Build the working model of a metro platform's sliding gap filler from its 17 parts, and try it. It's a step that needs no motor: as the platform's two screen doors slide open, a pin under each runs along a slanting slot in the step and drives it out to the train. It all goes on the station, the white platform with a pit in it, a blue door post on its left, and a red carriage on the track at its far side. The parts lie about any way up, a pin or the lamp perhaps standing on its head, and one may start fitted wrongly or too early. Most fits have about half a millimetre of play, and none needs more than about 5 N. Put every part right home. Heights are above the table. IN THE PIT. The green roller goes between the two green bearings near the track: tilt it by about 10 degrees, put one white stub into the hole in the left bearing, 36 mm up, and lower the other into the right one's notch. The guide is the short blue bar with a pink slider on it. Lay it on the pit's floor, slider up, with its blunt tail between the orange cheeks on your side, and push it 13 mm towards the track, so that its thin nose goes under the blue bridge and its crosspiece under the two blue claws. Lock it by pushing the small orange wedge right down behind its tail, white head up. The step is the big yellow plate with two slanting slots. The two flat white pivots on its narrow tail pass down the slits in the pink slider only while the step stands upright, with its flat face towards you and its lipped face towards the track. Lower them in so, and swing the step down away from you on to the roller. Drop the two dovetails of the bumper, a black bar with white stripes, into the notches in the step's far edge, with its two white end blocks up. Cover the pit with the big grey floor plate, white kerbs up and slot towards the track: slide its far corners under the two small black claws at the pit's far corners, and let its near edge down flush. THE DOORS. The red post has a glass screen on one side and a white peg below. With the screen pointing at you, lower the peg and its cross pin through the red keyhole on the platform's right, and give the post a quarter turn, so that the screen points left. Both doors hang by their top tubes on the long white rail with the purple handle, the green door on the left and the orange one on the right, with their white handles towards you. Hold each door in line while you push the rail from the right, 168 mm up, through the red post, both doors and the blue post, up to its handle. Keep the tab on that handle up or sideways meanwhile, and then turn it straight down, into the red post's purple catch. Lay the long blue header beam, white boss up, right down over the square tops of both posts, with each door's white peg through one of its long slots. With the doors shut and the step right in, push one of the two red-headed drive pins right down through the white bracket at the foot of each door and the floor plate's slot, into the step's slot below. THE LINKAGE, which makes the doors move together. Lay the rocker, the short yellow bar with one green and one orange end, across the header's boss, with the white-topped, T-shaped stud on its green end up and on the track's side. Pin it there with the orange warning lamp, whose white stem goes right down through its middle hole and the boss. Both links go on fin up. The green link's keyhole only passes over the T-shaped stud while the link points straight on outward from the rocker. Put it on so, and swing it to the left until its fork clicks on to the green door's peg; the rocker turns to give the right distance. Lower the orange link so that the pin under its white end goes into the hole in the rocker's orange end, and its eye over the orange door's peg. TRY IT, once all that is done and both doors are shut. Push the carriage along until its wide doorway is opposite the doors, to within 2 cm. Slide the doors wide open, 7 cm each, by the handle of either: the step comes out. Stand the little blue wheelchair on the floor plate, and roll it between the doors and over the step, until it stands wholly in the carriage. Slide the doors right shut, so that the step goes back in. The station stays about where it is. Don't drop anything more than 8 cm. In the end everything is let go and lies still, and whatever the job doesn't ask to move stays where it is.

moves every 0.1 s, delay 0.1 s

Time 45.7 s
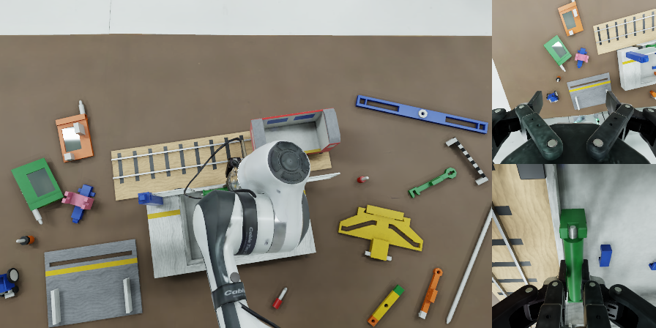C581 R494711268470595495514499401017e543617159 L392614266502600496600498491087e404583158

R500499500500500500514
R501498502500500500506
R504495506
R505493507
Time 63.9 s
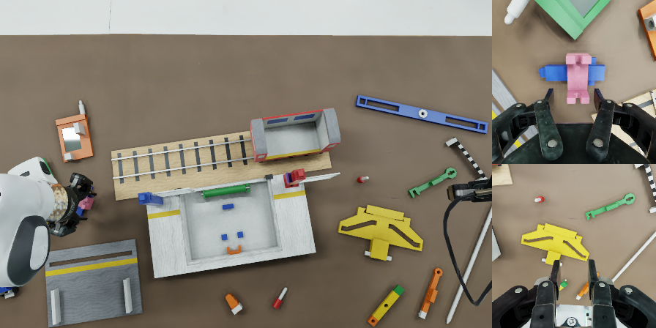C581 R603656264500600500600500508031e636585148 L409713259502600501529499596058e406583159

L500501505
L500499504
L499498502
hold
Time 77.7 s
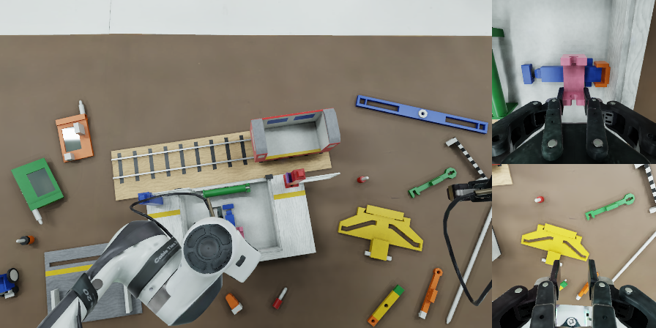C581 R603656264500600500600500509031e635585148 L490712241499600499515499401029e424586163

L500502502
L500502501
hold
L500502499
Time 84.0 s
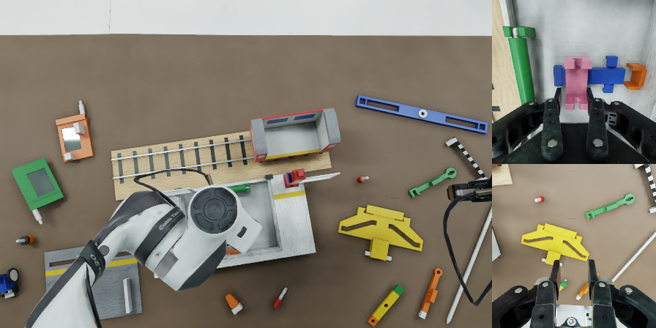C581 R603656264500600500600500509031e635585148 L489714253496600496516497401036e428590172

L504494504
L504494504
L504494504
L504494504
L504494504
L504495504
L503495504
R492490495500499500518 L503496502501500499508
R484479491500498500518 L502498500501500499508
R467460482501495501516 L501499498500500500508
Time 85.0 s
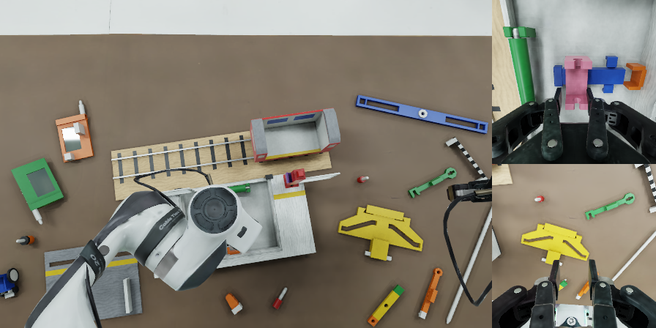C581 R602655264500600500600500509038e635585148 L489713253496600497516497401040e428590172

R454445475502494502500 L497504492
R444437468503493503500 L497505492
R441435464504493503500 L497505492
R437440462504492503500 L497496492
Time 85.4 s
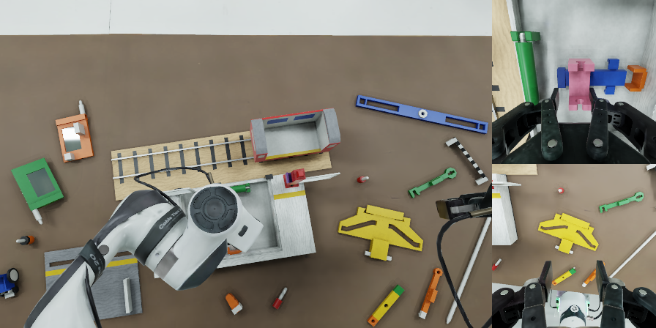C581 R589641257500600501599500517048e635584146 L490713254497600497516498401044e428590172

R434446460504492503500 L498487493
R430457459504492503500 L498471493
R427465457504491503500 L497457493
R424478456504491503500 L486441492498499501500
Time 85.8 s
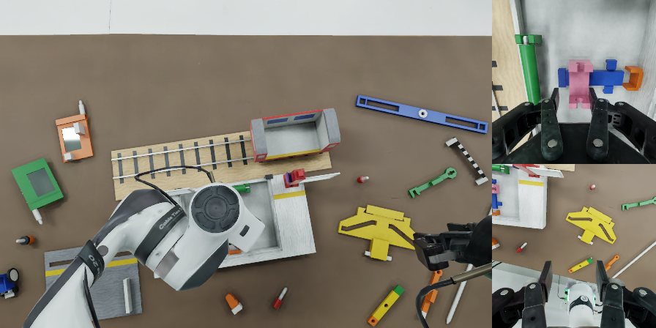C581 R566623244496600506596502529048e634584145 L491708254497600497516498401044e426589170

R422487454503490503500 L475431490499498501500
R422501454503490502500 L461426486498497501500
R422511455504491502500 L452427481498496500500
R424530460505491502500 L443433478498495500500
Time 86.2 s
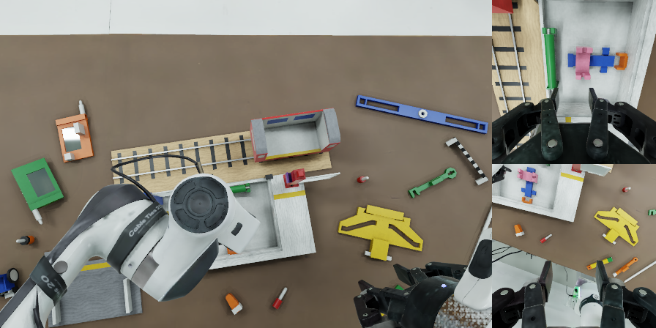C581 R546619230494600508591503540048e632583145 L486688256497600499517499402044e422586163

R426546463505492502500 L437438477498494500500
R433563468504493501500 L430449475498493500500
R440573471503494501500 L425459474497493499500
R447581475503495501500 L419472472497493499500
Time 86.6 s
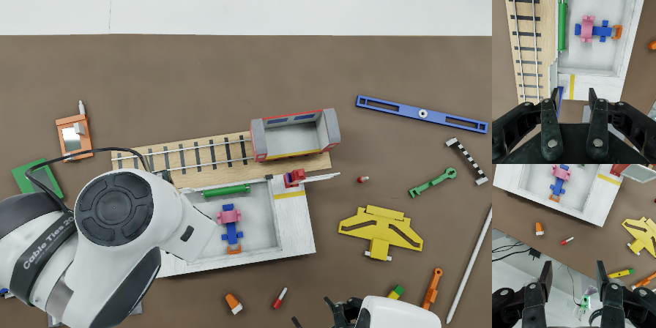C581 R523632217491599512586502552048e630583146 L465664255497600500524501403044e412581149

R452585477502496501500 L415482470497493498500
R457588479502497501500 L413492469498492498500
R461590480502497501500 L412497468498492498500
R464592481503497501500 L413504468498492499500
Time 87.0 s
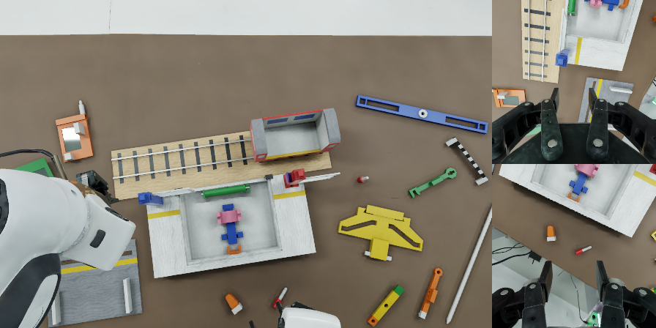C581 R512653211489599513583502556048e625582147 L443655253498600500530500405044e405580139

R467593483503498500500 L413508469498492499500
R469593484503498500500 L422512471499493500500
R469593485503498500500 L431514472499494500500
R473585490502498500500 L450514475498496501500
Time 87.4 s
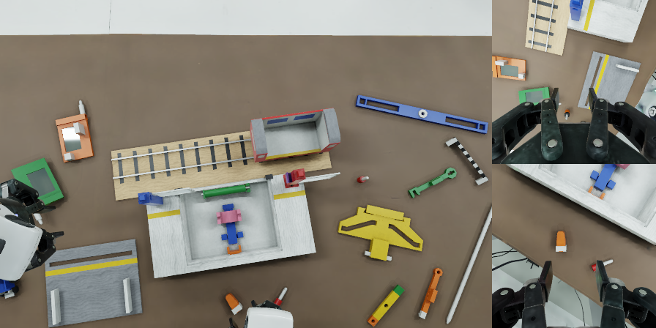C581 R503679205488598514580501560048e615581148 L418653250501600501539500408044e400581130

R476578494 L464514477498498501500
R482560499 L481514481
R487546503 L491515483
R491528503 L496515483
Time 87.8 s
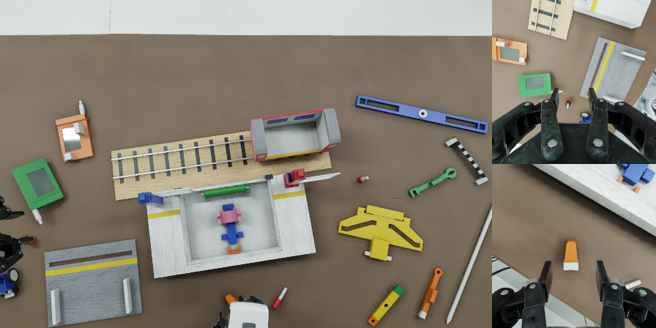C581 R498700203489598515579500561048e601581149 L407653248502600501542500409044e399582126

R494515502 L497514484
R495506501 L497514484
R495503500 L497513484
R496503500 L498512485
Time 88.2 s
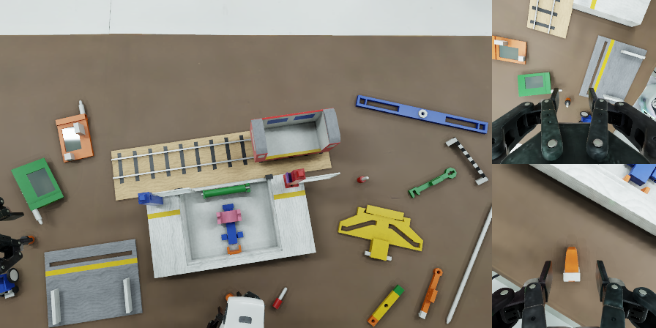C581 R497704204489598515580500560048e596581150 L406654247501600500541500409044e399582126

R498504499 L500508489
R499504500 L501504493
R500504500 L501500498
R500503500
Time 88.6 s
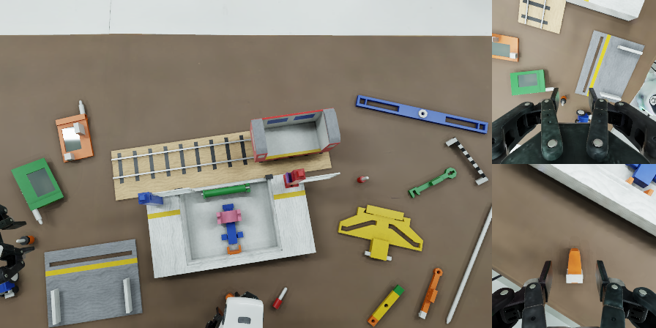C581 R496705204488598515580500561048e595582150 L406657243500600499540499409044e398582124

L501499503
L501500504
L501500504
L500500503
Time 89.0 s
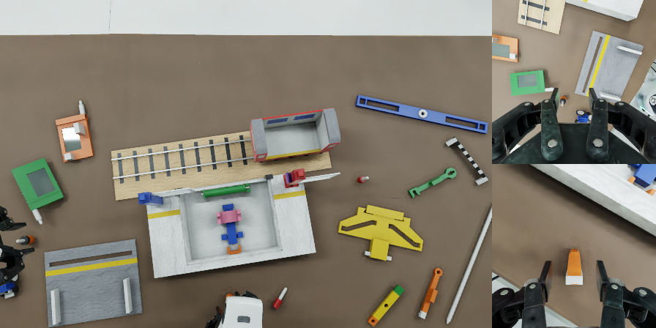C581 R496706204488598515579500561048e594582150 L406657243501600499540499408044e398582123

L500500503
L500500503
L500500503
L500500502
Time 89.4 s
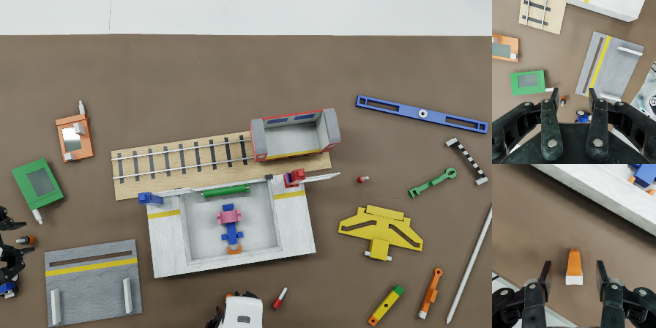C581 R496706204488598515579500561048e594582150 L406657243501600499541499409044e397582123

R499510502 L500500502
R498522503 L500500502
R497530505 L500500502
R498535506 L500500502
R497531507 L500500502
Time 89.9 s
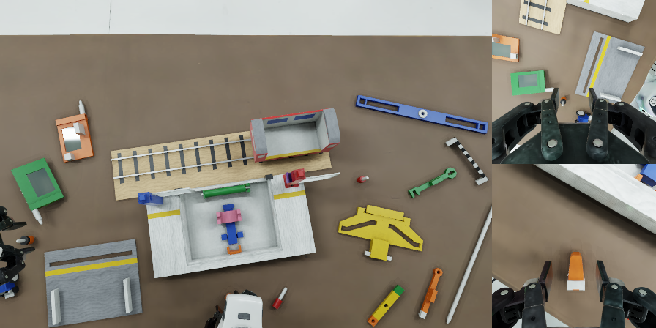C581 R495710204487598514579502561048e591582150 L406657243501600499541499409044e398582123

R498525506 L500500502
R498515505 L500500502
R498507504
R498501503
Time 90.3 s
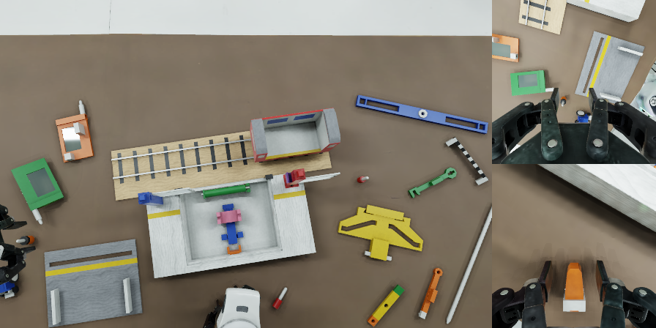C581 R495717205488598515579501561048e585584150 L406657243500600499541499409044e398582124

R498499503
R498499503
R498500502
R499500502
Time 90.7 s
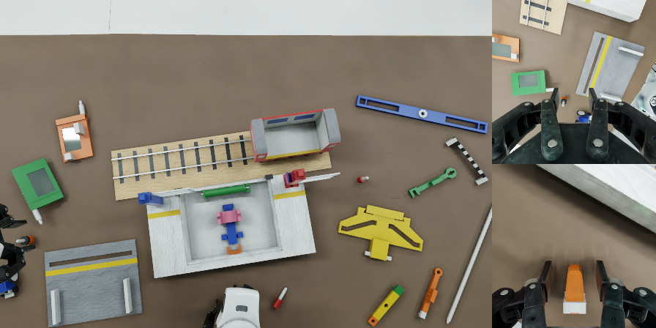C581 R494717205488598515579501561048e584584150 L406657244500600499541499409044e398582124

hold
R500501501
R501502501
R501502501
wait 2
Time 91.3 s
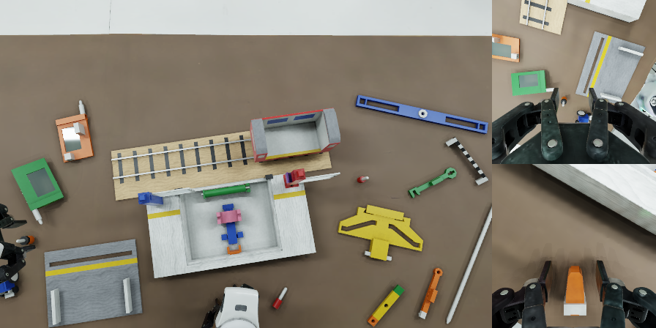C581 R494717205488598515579500561048e584584150 L406657244500600499541499409044e398582124

hold
hold
hold
R500499499500500500460
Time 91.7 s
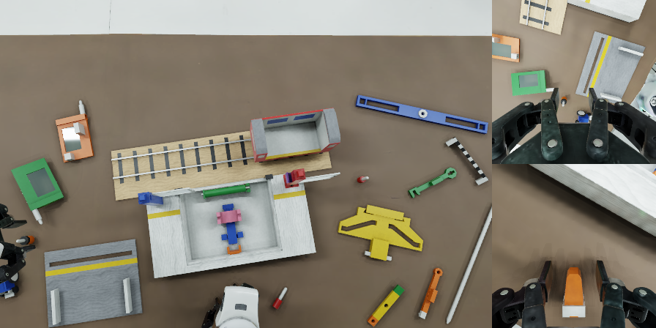C581 R494717206488598515579500561048e584584150 L406657244500600499541499409044e398582124

R500499499500500500460
R500499499500500500460
R500499499500500500470
R500499499500500500485
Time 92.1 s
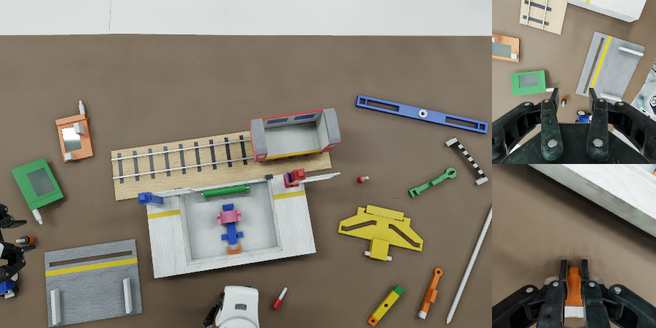C581 R494717206488598515579500561016e584584150 L406657244500600499541499409044e398582124

R500499499500500500485
R500499499500500500485
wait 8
R501490499
R501481499
R501463498500502502490 L511498496503494499500
